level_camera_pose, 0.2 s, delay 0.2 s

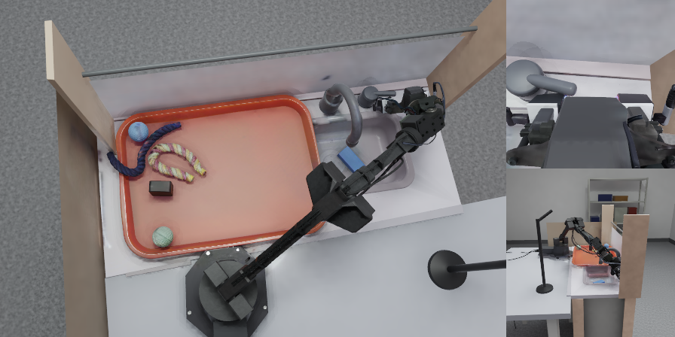R 366 848 393, 2 80 60, 97 -15 17, 41. Camera 947, 5 96 27, 100 -5 0
R592712348502580560597485517041

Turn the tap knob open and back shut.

R594711351505580560597482516041
